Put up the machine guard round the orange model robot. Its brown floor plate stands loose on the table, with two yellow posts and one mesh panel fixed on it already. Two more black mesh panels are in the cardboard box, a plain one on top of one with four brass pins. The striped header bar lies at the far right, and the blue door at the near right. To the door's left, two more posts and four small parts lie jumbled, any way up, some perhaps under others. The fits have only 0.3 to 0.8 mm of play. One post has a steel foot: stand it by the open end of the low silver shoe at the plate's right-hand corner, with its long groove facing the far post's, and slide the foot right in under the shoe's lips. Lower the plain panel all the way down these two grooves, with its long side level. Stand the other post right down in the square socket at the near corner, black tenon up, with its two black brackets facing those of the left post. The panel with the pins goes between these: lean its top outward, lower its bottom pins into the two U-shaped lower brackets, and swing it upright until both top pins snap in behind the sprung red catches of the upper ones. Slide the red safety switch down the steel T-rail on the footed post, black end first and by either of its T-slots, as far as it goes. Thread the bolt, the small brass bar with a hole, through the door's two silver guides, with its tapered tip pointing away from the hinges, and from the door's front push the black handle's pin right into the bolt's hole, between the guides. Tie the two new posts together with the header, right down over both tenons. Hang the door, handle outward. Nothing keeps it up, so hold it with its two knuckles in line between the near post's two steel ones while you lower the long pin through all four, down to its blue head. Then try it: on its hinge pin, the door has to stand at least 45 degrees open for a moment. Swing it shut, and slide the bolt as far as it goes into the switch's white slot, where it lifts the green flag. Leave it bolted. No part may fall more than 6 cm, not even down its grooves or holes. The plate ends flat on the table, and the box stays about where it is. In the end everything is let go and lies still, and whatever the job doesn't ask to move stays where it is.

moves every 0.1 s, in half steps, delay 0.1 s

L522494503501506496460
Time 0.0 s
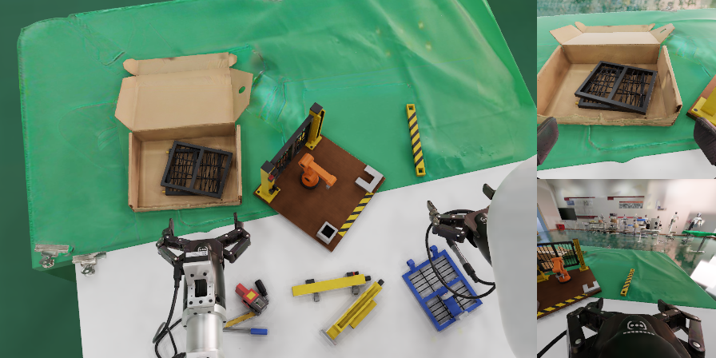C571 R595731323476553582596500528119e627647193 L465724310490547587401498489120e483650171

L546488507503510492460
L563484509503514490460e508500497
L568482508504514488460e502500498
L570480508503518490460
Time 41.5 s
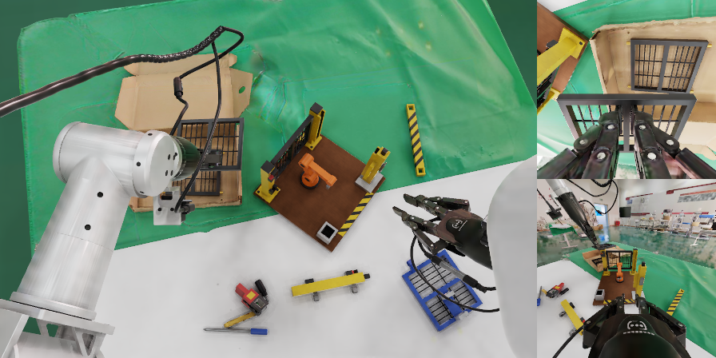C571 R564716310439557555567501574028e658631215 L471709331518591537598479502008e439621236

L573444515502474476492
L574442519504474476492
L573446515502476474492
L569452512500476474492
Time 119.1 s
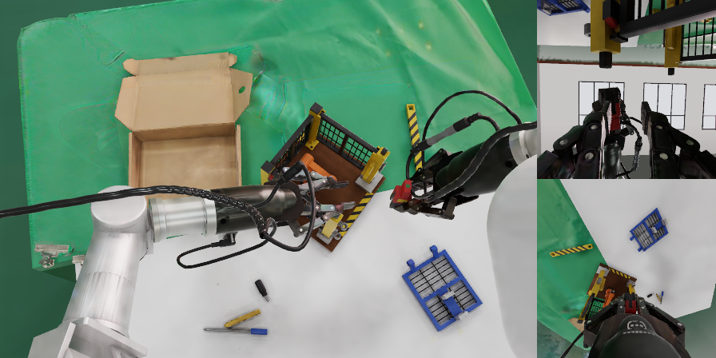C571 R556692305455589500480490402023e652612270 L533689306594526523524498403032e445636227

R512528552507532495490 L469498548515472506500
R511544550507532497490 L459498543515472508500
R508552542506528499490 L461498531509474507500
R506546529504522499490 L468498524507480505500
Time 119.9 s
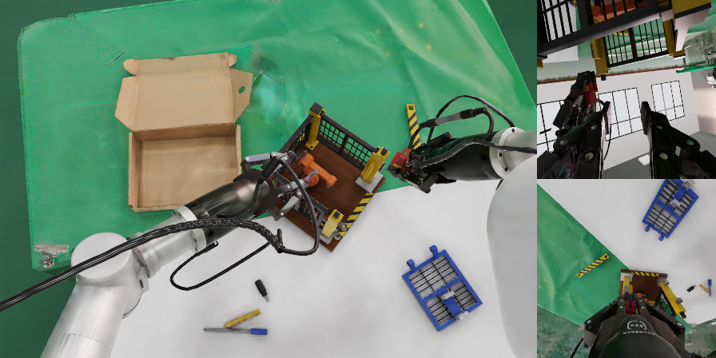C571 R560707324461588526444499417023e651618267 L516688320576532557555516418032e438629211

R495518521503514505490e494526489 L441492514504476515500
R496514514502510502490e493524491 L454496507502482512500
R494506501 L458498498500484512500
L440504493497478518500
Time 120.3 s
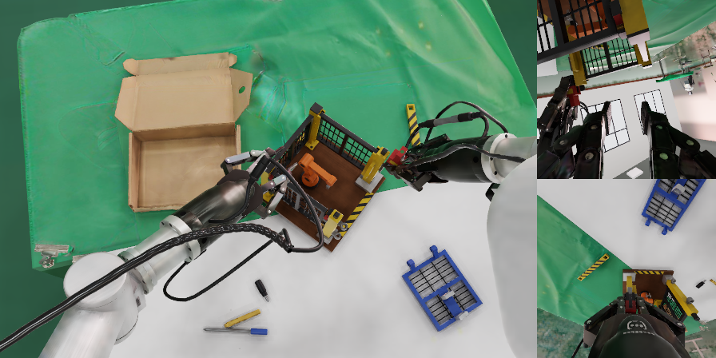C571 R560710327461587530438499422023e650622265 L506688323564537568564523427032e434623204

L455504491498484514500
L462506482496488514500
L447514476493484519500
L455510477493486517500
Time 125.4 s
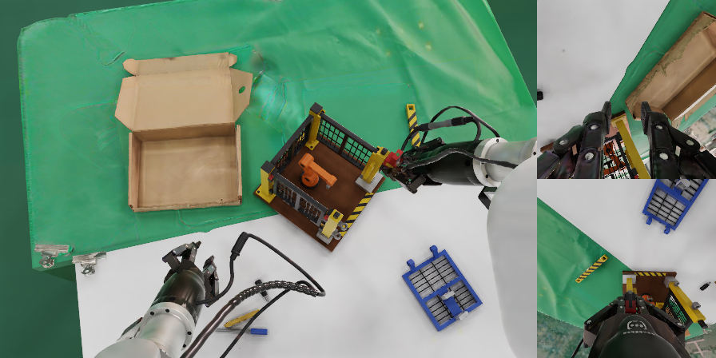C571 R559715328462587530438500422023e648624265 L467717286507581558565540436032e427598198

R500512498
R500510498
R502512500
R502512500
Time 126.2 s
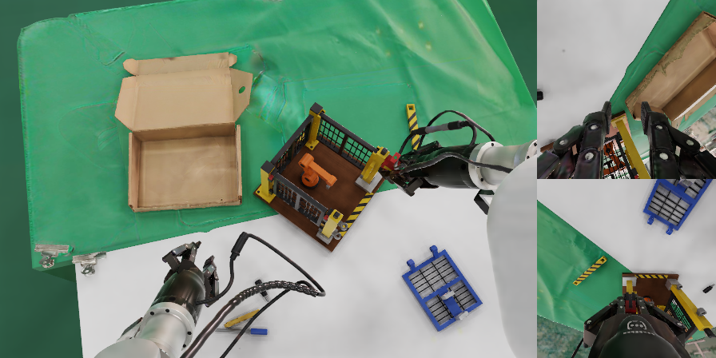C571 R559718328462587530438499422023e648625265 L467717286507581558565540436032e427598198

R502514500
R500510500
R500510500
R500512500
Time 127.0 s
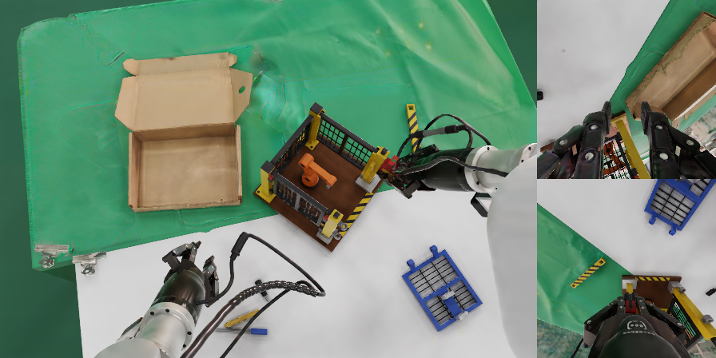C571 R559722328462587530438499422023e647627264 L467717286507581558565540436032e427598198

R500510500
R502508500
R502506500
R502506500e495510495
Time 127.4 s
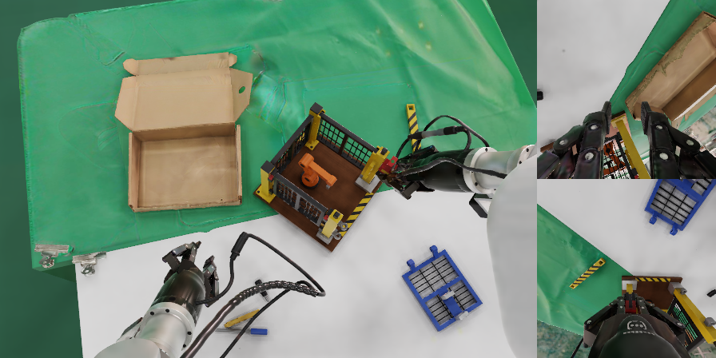C571 R559723328461587530438500422023e647628264 L467717286507581558565540436032e427598198

R502506498e495510495
R502504498
R500500500
hold
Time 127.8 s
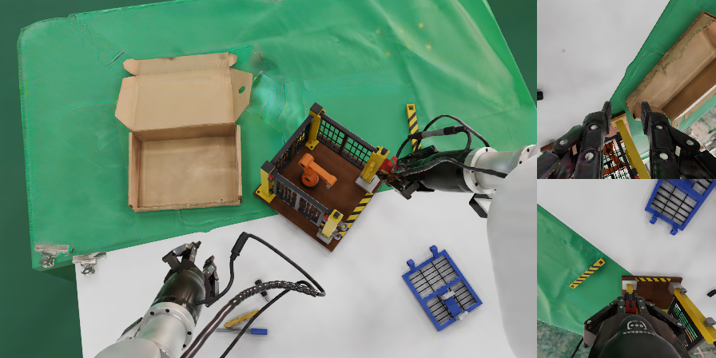C571 R559723328461587530438500422023e646628264 L467717286507581558565540436032e427598198

hold
hold
hold
R500500500500500500514 L506508489493504503489
R500500500500500500508 L514518476487506506489
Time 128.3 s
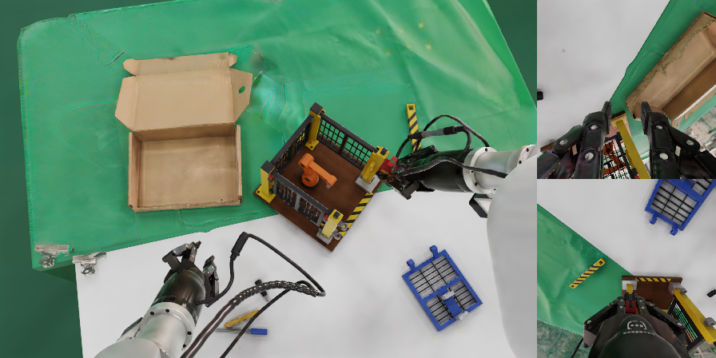C571 R559723328462587530438500422024e647628264 L468718284507583555564539434030e427600199

R505492497500500500506 L523524467479508507492
R509482495 L531530456473510508500
R510486498 L521514481485506506500
R513474496 L522518477483508506500
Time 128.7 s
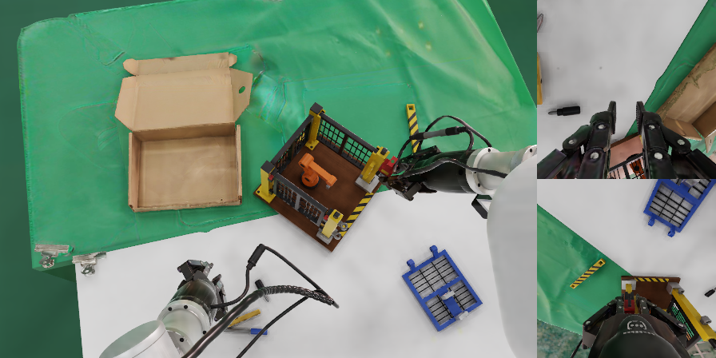C571 R560721327462587530438500422031e648627263 L473724277505591542558531425022e428606201

R518460488 L527532455473512508500
R515468494 L520520475483506506500
R515468492 L518520476483506504500
R520460485 L523532455473512506500
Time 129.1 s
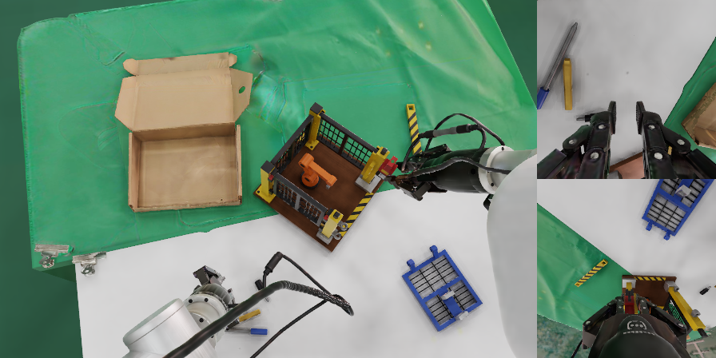C571 R562716325462587530438499422031e651624262 L477728269504596528552522418022e430614205

R515468494 L518522474481508505500
R509474483493504505500 L518522474481508503500
R509474467487508508500 L525532455473510504500
R515480482493506503500 L518522472481506503500
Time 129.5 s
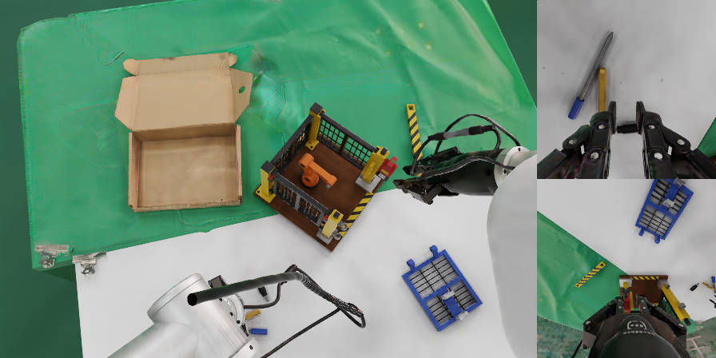C571 R564710320460588527436495423031e655620260 L482734261502599510545508411022e434622212

R507484469487508506500 L511514483488506502500
R504484448474514512500 L507516477485506504500
R508482445472518512500 L506512485492502503500
R510484447472518510500 L500504498
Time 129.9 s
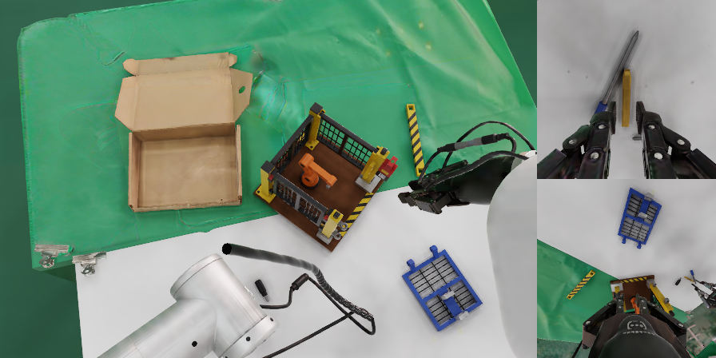C571 R565706310455588517430477432031e658617258 L486738256501600499541499409022e437628218

R505484440470516510500 L496502499
R507486440470516510500 L496502499
R508486443471516508500 L496502499
R510488447471516506500
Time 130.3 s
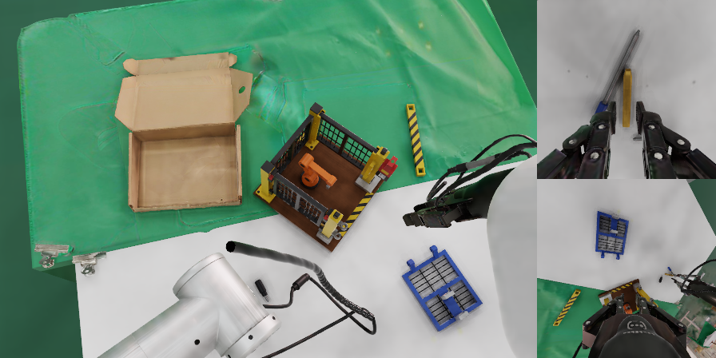C571 R564703297449586502426458448031e661614255 L485738256501600499542499409022e438629218

R507492467483510504500
R508494475486508502500
R504492470483508504500
R505494477486508502500
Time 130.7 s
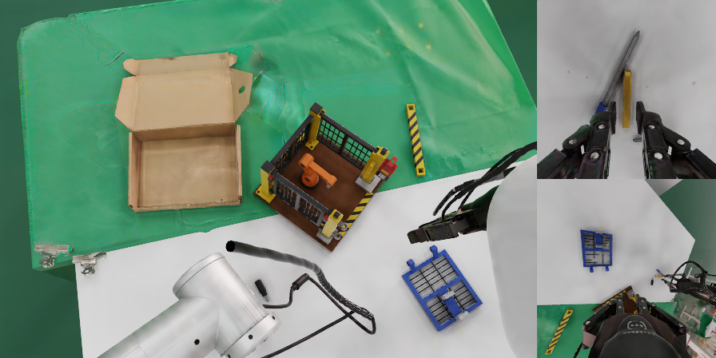C571 R565701289447584494424449459031e662612253 L485738256500600499542499409022e438629218

R507496479490506501500
R505496482492504501500
R504498488494502501500
R503498492496504501500
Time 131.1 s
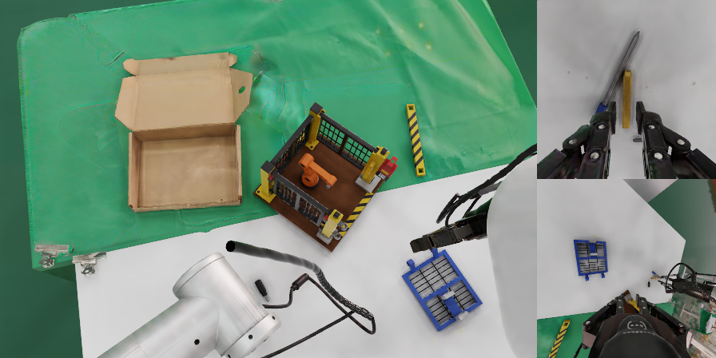C571 R565700286446583490424446464031e663612253 L485738256500600499542499409022e438629218

R503496492496504501500
R501496490494502501500
R501496490494502499500
R501496492494504499500
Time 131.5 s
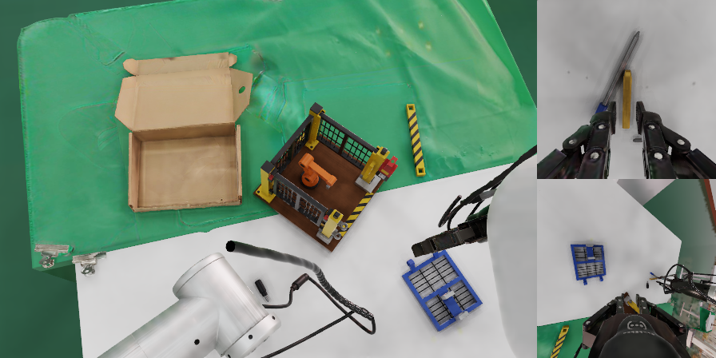C571 R565700284445583488423445468031e663611252 L485738256500600499542499409022e438629218

R499496492
R501498496
hold
hold
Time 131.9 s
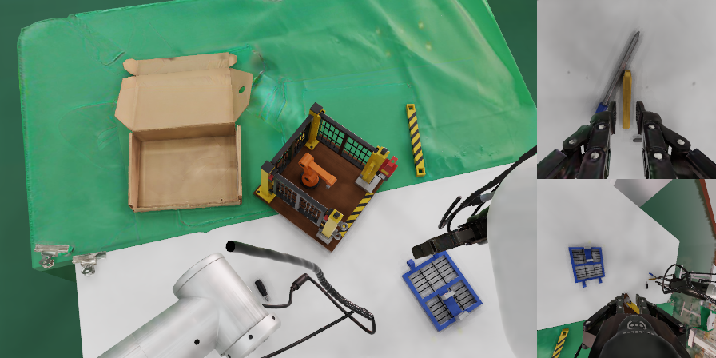C571 R565699283445583487423444470031e663611252 L485738256500600499542499409022e438629218

hold
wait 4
L500504500
L500508500
L500510498500502500500
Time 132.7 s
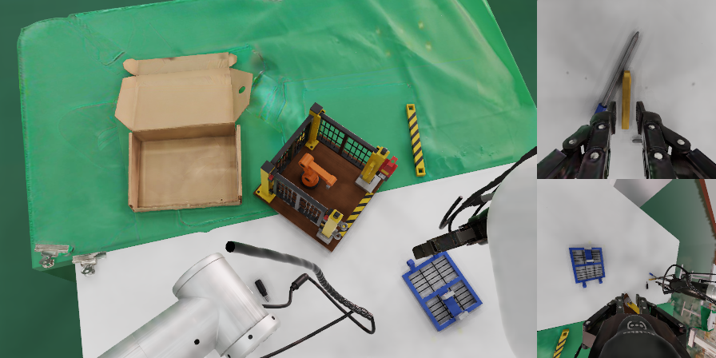C571 R565699283445583487423444470031e663611252 L485738256500600500542499409022e438629218

L502510498
L502512498
L502510498
L502508498
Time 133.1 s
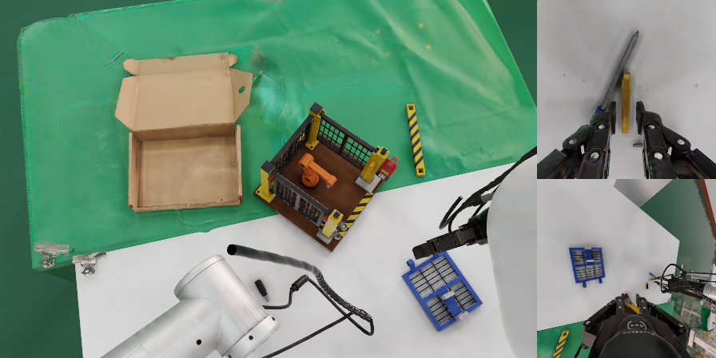C571 R565699283445583487423444470031e663611252 L485741256500600500541500409022e439630218

L502510498
L502512498e507514491
L500510498e507512491
L502508498
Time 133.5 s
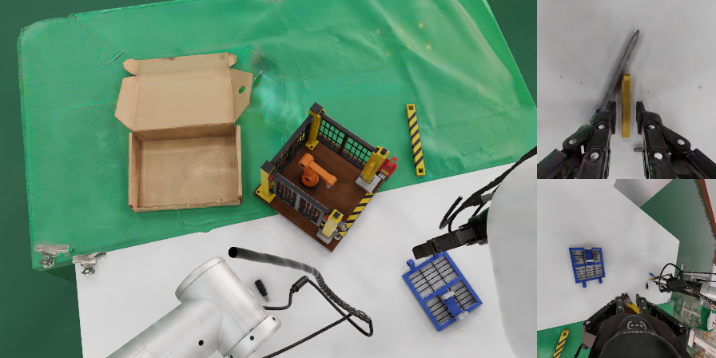C571 R565699283445583487423444470031e663611252 L485743256500600500541500409022e439631217

L500510500
L502512500
L502508498
L502504498
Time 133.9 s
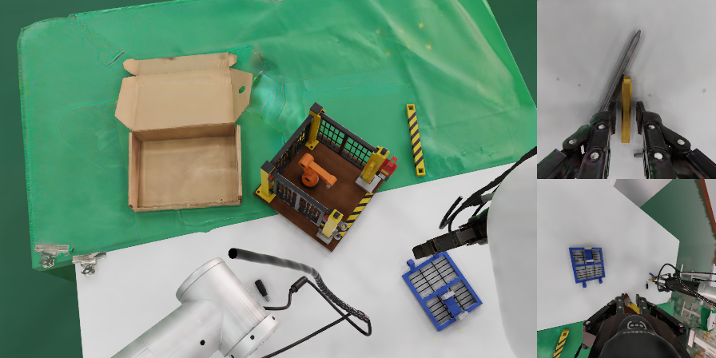C571 R565699283445583487423444470031e663611252 L485745256500600500541500409022e440632217

L502506500
L502504500500502500478
L502502498500502500478
L502500500500500500488
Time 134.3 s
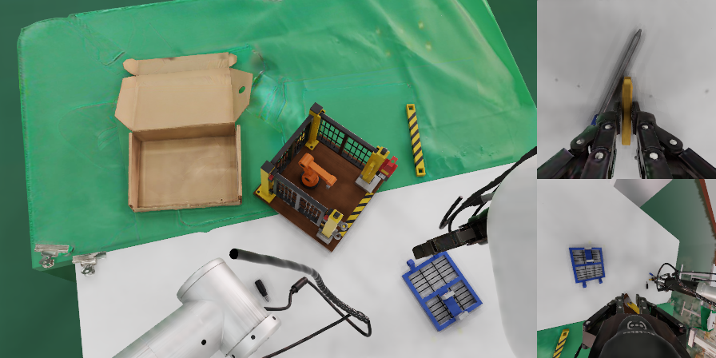C571 R565699283445583487423444470031e663611252 L485745256500600500540500409011e440632217

L502500500500500500490
L502500500500500500490
L500500500500500500490
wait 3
R484524496 L500496500
R467548491 L500494500
R457560479 L500488500
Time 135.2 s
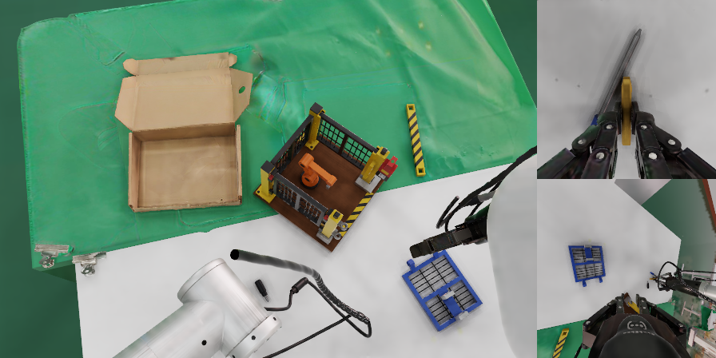C571 R563704283445583488423445470031e662614253 L485745256500600500540500408010e440632217

R458562482 L500484502
R476538486 L501474504
R491512491 L503468505
L527474522499494490490
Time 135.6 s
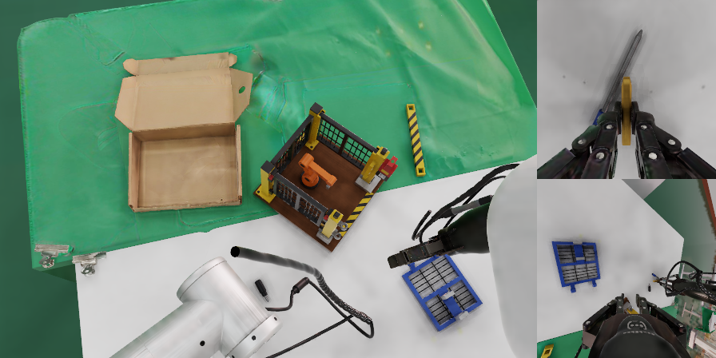C571 R557711281445583487423444470031e659619255 L485742255500600499540499408010e440632217

L551482536497488481490
L548488543498488484490
L550490544498488484490
L556490543497486481490
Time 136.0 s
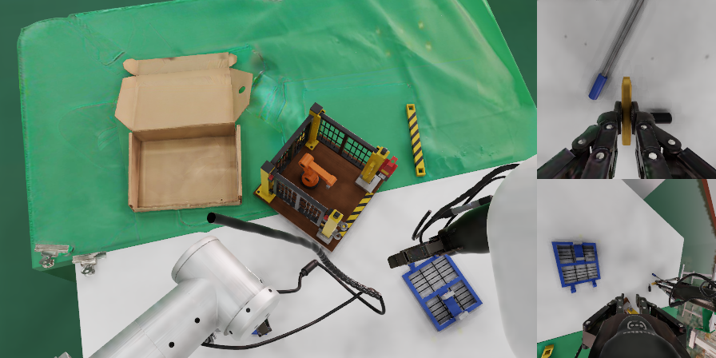C571 R557711281445583487423444470031e659619255 L496738261513599496547491412010e441633221

L560490547497486481490
L560490543497484481490
L563488542497484479490
L554488534497486481490
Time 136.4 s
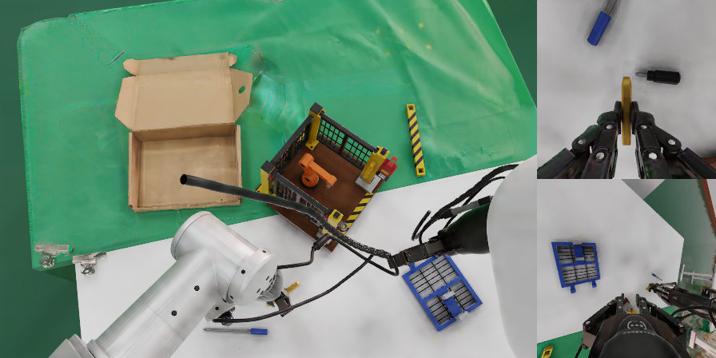C571 R557711281445583487423444470031e658619255 L509736269528596495554480418010e444635225

L554486530497484481490
L563484527495480479490
L552486520496484483490
L550486517496484483490
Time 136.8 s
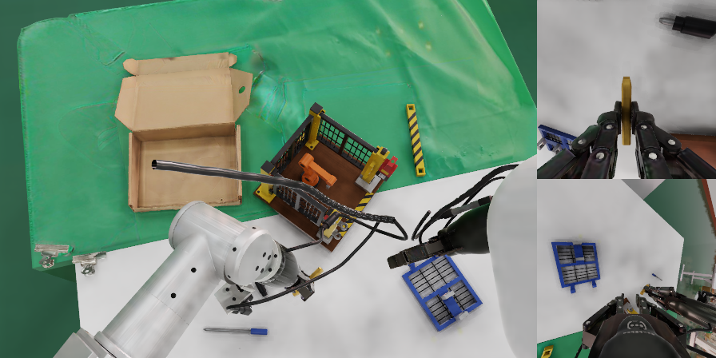C571 R557711281445583487423444470031e658619255 L520734274541591497560471425010e447638226

L562482519493480479490
L548486515496484483490
L544486515496482483490
L557480512493478479490
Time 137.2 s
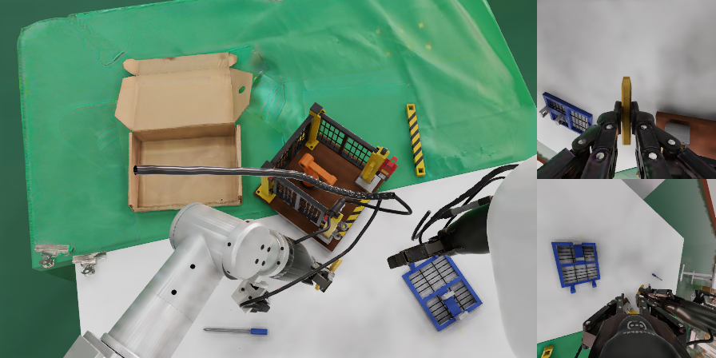C571 R557711281445583487423444470031e658619255 L530731277551586499564461433010e449640225

L558478515491474476490
L555476512491472476490
L549478507493472479490
L550478503493472479490
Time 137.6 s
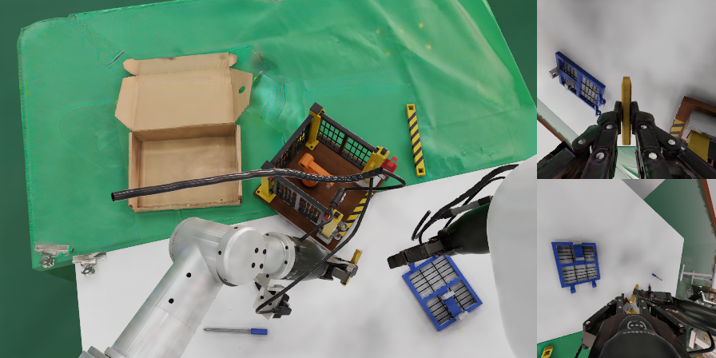C571 R557711281445583487423444470031e658619255 L543726280565576507568446451010e450643220

L541482496491472478490
L534486491491472478490
L525490481491470480490
L518494474492472483490
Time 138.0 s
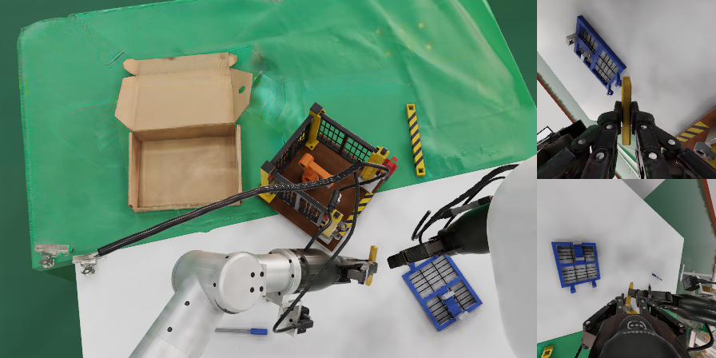C571 R557711281445583487423444470031e658619255 L550723279573566518567433469010e451644210

L511498479494482489490
L509498483495486493490
L508494489495486491490
L508496485495486491490
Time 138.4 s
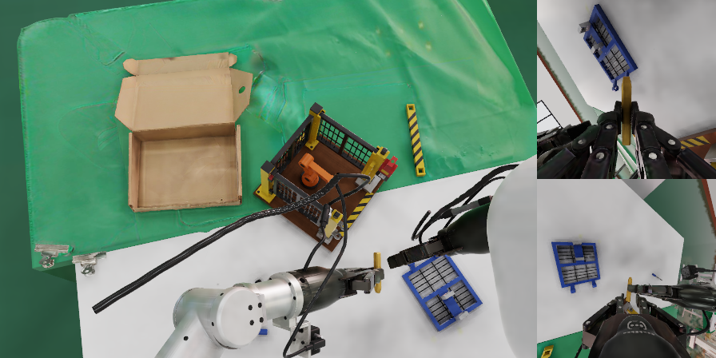C571 R557711281445583487423444470031e658619255 L552722276575562524566428479010e451644202

L505498491497488493490
L505496491497492493490
L505496493497490493490
L503498492497488495490
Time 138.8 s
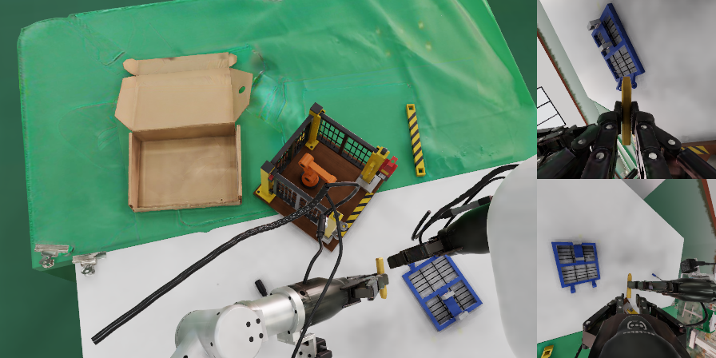C571 R557711281445583487423444470031e658619255 L553722274576558529564424486010e451643196

L506496489497490495490
L503496494
hold
L500498502
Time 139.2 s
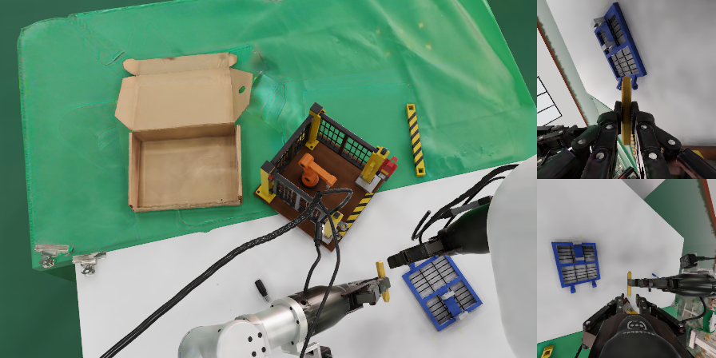C571 R557711281445583487423444470031e658619255 L554722272576557532563423490010e451643193

hold
hold
hold
R498504500
R496506499
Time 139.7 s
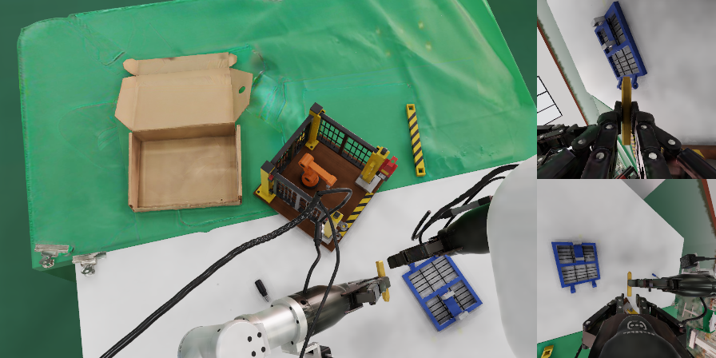C571 R557712281445583487423444470031e658620255 L554722272576557532563423490010e451643193

R494508499
R494510497
R494510497
R497506495500500502500
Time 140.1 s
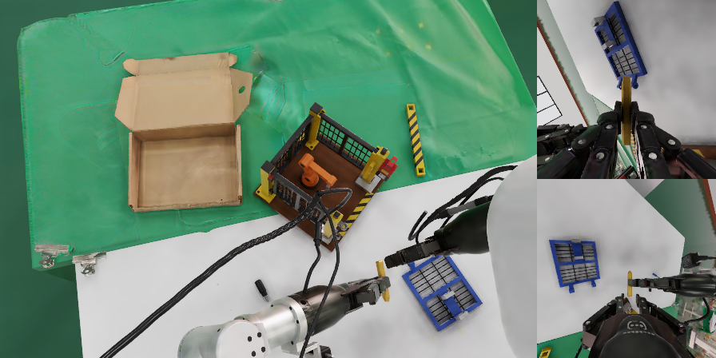C571 R556713281445583487423444470031e657621255 L554722272576557532563423490010e451643193

R494506497
R497510495
R494510497
R497508495
